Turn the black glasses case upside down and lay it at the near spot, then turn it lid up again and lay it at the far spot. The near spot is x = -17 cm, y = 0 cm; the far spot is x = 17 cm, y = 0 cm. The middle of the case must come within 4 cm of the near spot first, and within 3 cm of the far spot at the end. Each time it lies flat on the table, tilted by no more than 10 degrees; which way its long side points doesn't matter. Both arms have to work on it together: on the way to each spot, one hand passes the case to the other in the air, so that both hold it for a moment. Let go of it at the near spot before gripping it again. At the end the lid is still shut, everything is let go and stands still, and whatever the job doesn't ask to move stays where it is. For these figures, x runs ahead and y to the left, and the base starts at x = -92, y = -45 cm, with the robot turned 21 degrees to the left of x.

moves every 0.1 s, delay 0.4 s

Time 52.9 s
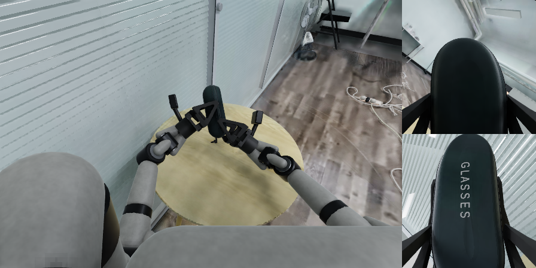C546 R514605368420455539492573568071e584596270 L513596378577459549509431428073e465605266

R498500501500500500494
R497499501500500500504
R497499501
R497499501
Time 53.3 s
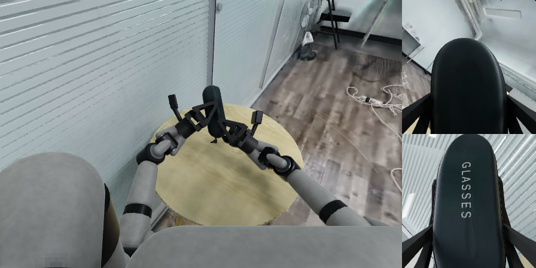C546 R514605368420455539492573568070e584596270 L513596378577459549509431428073e465605266

R497499501
R497499501
R497499501 L500500500500500500517
R497499501 L500500500500501500517
R498499501 L500501500499500500513
R497498500
R498498500 L500502500
R498498500 L500503501
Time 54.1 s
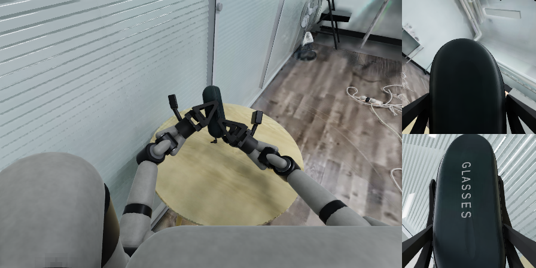C546 R514606368420455539492573568070e583596270 L513595378577458548508431428088e465605266

R499498500 L501502501
R499498500 L494504498
R499498500 L488506496
R502501504500502496500 L476508492
R505505507499503492500 L468511489
R512509513499504485500 L465513488
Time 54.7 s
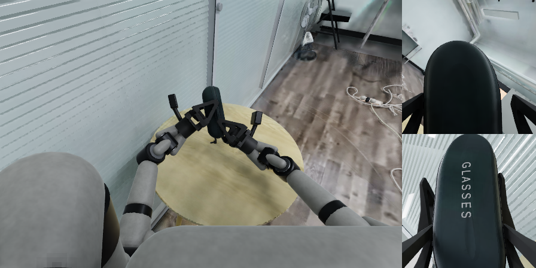C546 R513606368420455539492573568070e583596270 L513595378577458548507431428089e464605265

R517513517498506480500 L466513487
R522516522498507474500 L472510489
R524518525498508471500 L479508491
R528519527498508470500e513485511 L490504495
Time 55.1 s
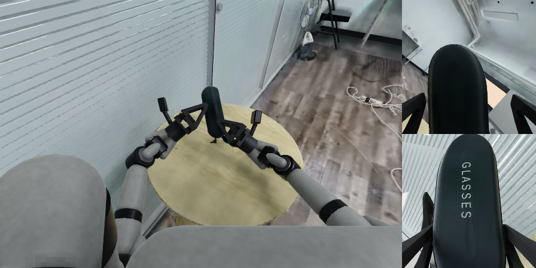C546 R514608371417464543502575566070e585595271 L502597374577458548508431428089e460605263

R527518527498508470500e509486512 L496503498
R528519527498509470500 L499502499
R528518528498509470500
R527518527497508470500
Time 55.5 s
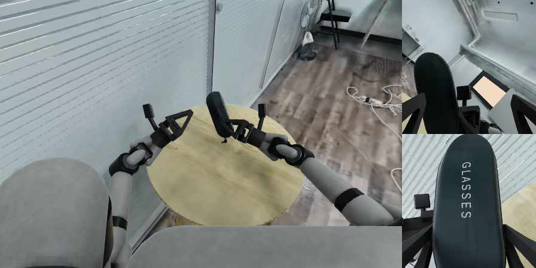C546 R522617379415499552537570561070e591589274 L494599371577458549508431428089e457605260

R526520526497508469500
R526518527498509470500
R522515528498508472500
R519516525498507475500
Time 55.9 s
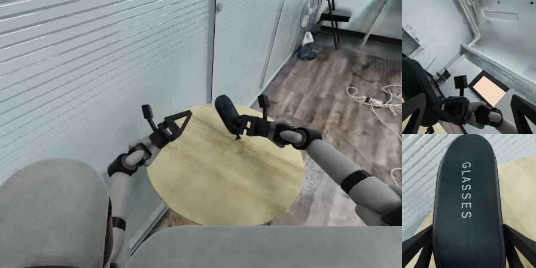C546 R535628391433541562574545550070e591583282 L494600371577458548508431428089e456605259

R517517522498506478500
R511517517499505483500
R507517513499504487500
R502514508500502493500
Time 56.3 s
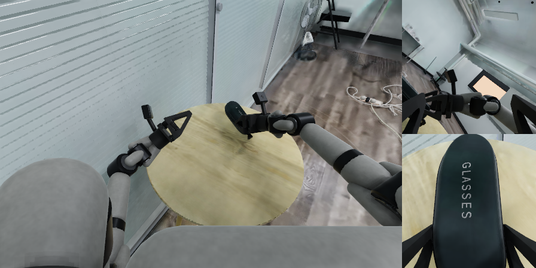C546 R545636400457562565589518541070e587578289 L493600371577459548508431428089e456605259

R499510505501501497500
R501509502
R502511498
R503510496498500500520
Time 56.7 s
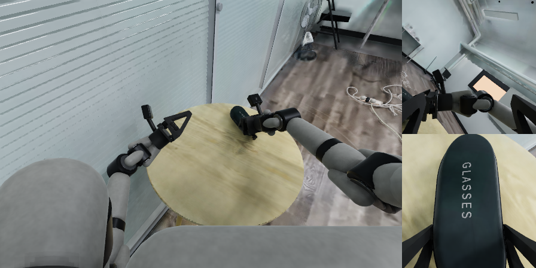C546 R548643405474570566593501536071e580575296 L493600371577459548508431428089e456605259

R504510495498500499520
R503508496498500500515
R501503498
R500502499
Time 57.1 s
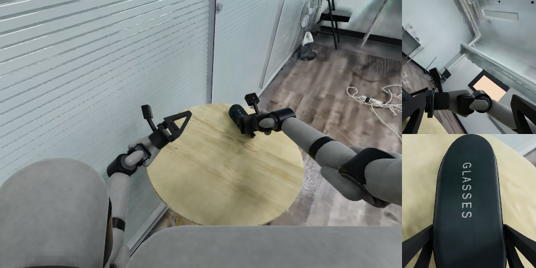C546 R548644406475569568593499536075e577575297 L493600371577459548508431428089e456605259

hold
hold
R501494495
R503488491
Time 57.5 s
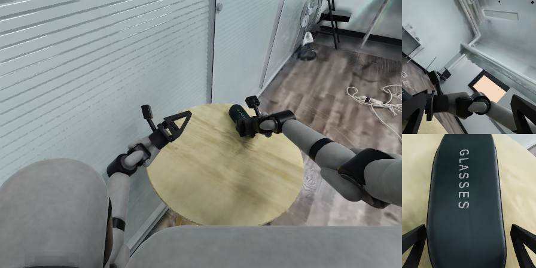C546 R548646405475570566593500536090e579575296 L493600371577459548508431428089e456605259

R508476485
R517472479
R518470476e533503477
R518470475e529503477
R514477480
R513483485
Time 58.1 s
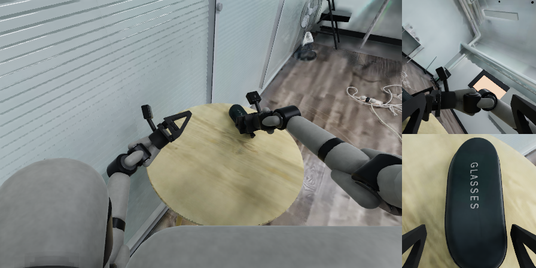C546 R548634400473570566593501537090e587576291 L493600371577459548508431428089e456605259

R511493492
R508499497
R505502499
R505502499
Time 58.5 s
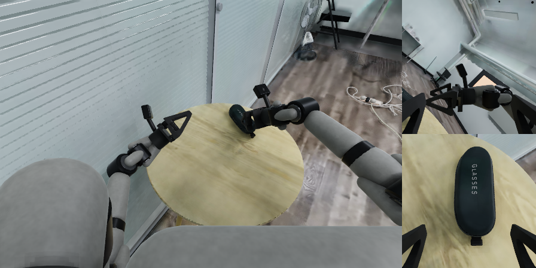C546 R551625393473570566593501537090e594576286 L493600371577459548508431428089e456605259

R505501499
R505501500
R505501500
R504501500
R504501500
R504501500
R505501500
R505501500
R504500500
R504500500
R504500500
R504500500
R504501500
R503501500
R502501499
R502500499
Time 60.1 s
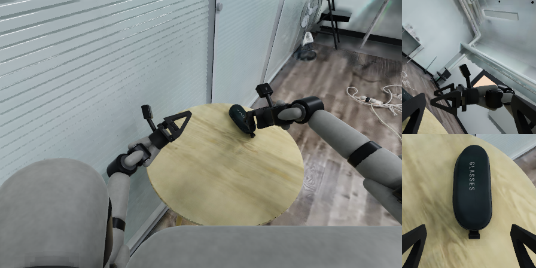C546 R552624392473570566593501537090e596575285 L493600371577459549508431428089e456605259

hold
hold
hold
hold
hold
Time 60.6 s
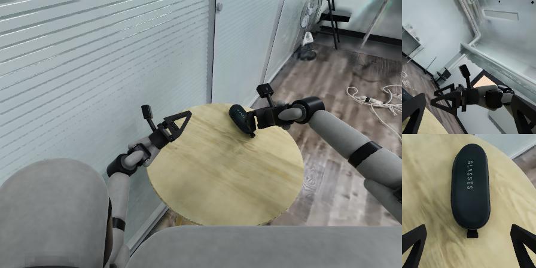C546 R553625392474570566593500536090e596575285 L493600371577459549508431428089e456605259

hold
hold
hold
hold
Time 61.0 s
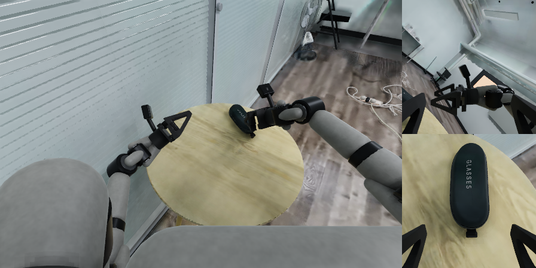C546 R553625392474571566593500536090e596575285 L493600371577459549508431428089e456605259

hold
hold
hold
hold
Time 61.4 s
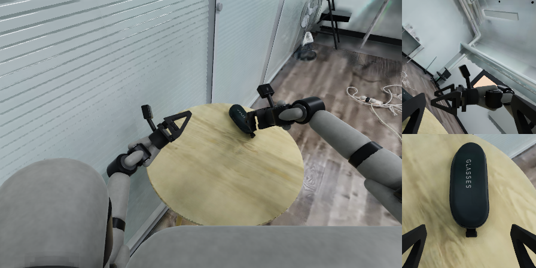C546 R553625392474571566593500536090e596575285 L493600371577459549508431428089e456605259

hold
hold
hold
hold
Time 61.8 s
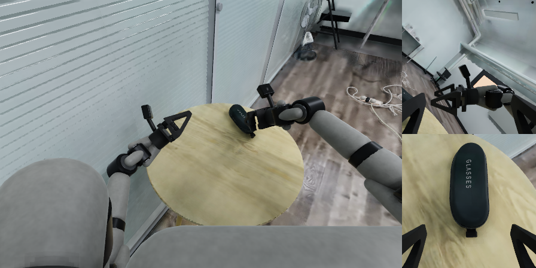C546 R553625392474571566593500536090e596575285 L493600371577459549508431428089e456605259

done
